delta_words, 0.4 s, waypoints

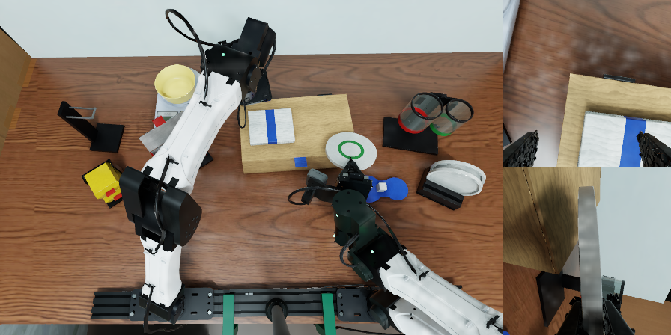R 214 646 241, 21 31 93, -2 -95 32, 8. L -32 602 411, -2 90 43, 98 -7 19, 60. Camera 799, -3 94 35, 100 3 0

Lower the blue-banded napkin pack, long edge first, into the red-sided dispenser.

R right 81 up 17 near 41 tipnear 12 cw 7 tipleft 8 close 8 L right 62 down 64 away 26 tipaway 2 cw 8 tipleft 5 open 1
